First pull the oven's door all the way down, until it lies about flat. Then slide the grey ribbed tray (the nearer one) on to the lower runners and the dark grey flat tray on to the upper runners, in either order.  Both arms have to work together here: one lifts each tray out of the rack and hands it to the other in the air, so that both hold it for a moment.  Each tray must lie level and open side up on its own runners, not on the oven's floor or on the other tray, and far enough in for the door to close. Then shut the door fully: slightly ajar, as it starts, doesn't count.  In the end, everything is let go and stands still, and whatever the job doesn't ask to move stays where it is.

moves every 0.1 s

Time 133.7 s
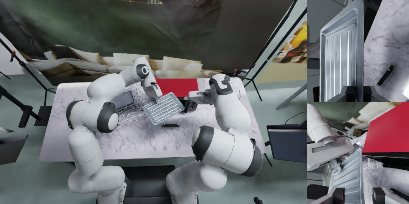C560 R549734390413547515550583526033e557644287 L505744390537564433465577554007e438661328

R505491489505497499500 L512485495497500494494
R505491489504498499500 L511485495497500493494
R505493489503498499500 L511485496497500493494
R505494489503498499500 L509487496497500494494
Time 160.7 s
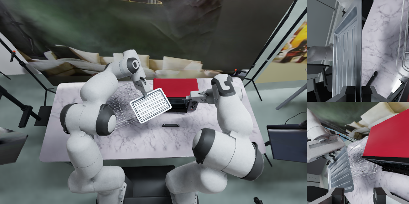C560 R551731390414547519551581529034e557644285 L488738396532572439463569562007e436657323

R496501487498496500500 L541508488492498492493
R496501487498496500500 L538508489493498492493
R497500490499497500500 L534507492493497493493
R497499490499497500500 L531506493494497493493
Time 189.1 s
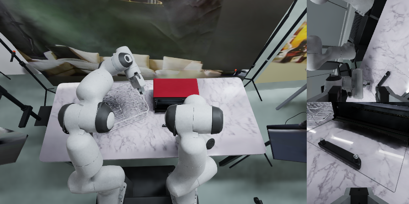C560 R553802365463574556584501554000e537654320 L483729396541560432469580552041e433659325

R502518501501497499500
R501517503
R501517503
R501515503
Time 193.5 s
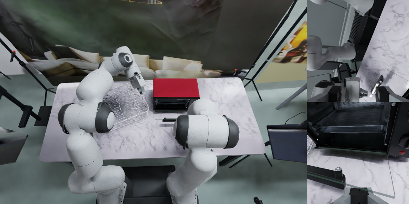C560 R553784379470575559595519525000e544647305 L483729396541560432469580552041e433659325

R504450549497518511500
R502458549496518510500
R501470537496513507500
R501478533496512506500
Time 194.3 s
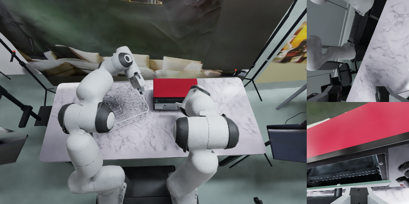C560 R553770400473572564594535501000e543647304 L483729396541560432469580552041e433659325

R504500518496502499500
R504501515496501498500
R503501513496501499500
R503501509497501499500
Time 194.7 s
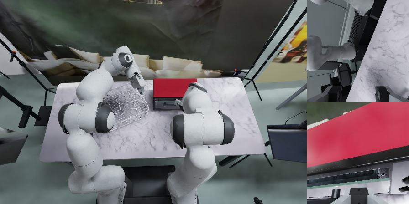C560 R554770404474572564594535499000e541648307 L483729396541560432469580552041e433659325

R503500508497501499500
R503499507
R502498508
R502498508
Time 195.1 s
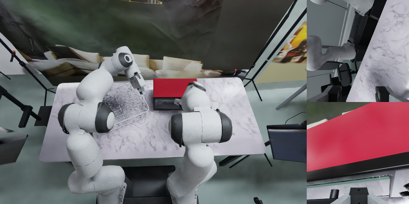C560 R554771406474573564594534499000e540648309 L483729396541560432469580552041e433659325

R502498508
R503498508
R503498506
R503498506
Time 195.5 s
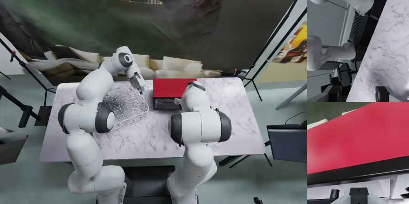C560 R554771407474573563594534499000e540649309 L483729396541560432469580552041e433659325

R503498506
R503498506
R503498506
R503498506
R503498506
R503498506
R502492493
R501485480
R501485479
R498476471495499500500
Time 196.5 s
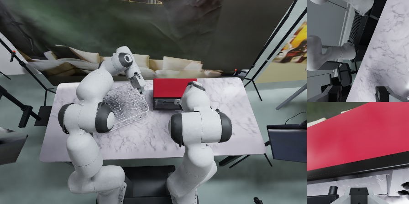C560 R554771405475574562594533498000e541648308 L483729396541560432469580552041e433659325

R494466465493497501500
R491458465490497502500
R491460471493498502500
R489457472492498503500
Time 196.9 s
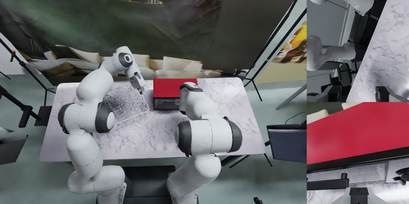C560 R553764400473581553595533498000e546645298 L483729396541560432469580552041e433659325

R489457471490496502500
R490455469487496502500e525495424
R493462473491498502540e519497435
R496469477495499502540e514498446
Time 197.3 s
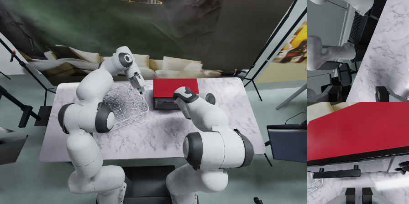C560 R551757396471586541594533498019e551644287 L483729396541560432469580552041e433659325

R499477481499500501540
R500485486502500501530
R499490489502501500515
R499491491502501500507
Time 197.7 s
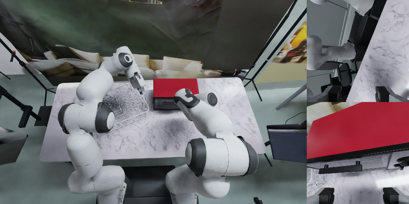C560 R551754393470587540594534498059e552643282 L483729396541560432469580552041e433659325

R499490493
R499489493
R500489494
R500489494
R500489494
R500489494
R500489494
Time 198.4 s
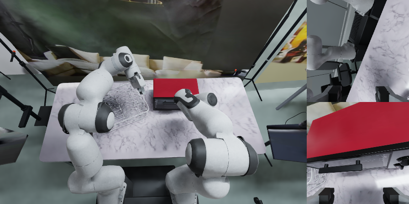C560 R551754393470587540594534498059e552643282 L483729396541560432469580552041e433659325

R500489494
R500491494
R501493496
R501496497
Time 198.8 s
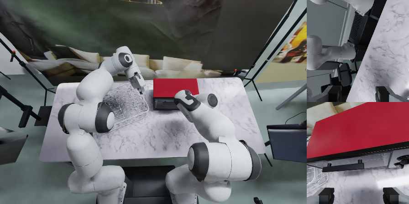C560 R550752392469586541594534498059e553643279 L483729396541560432469580552041e433659325

R502497499
R503498500
R503498500
R503498500
R503498500
R503498500
R503498500
R502498500
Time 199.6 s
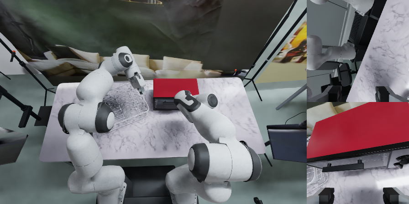C560 R550752391470586541594534498059e553643278 L483729396541560432469580552041e433659325

hold
hold
hold
hold
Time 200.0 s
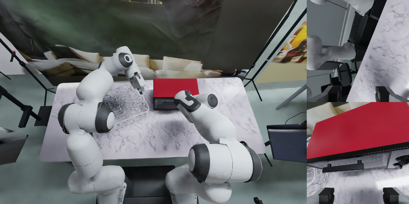C560 R550752391470586542594534498059e553643278 L483729396541560432469580552041e433659325

hold
hold
hold
hold
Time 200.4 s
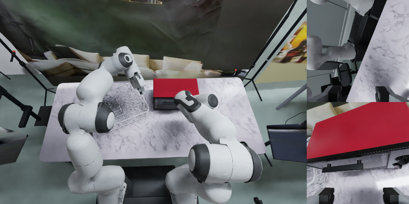C560 R551752391470586542594534498059e553644278 L483729396541560432469580552041e433659325

hold
hold
hold
hold
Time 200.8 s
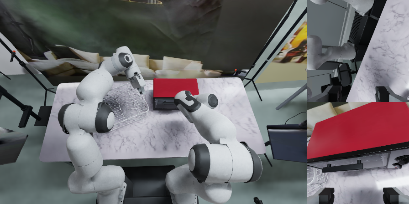C560 R551752391470586542594534498059e553644278 L483729396541560432469580552041e433659325

hold
hold
hold
hold
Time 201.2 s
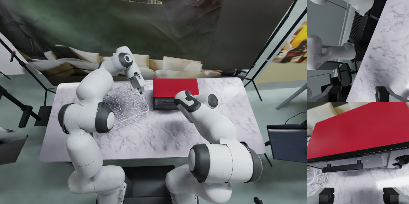C560 R551752391470586542594534498059e553644278 L483729396541560432469580552041e433659325

done
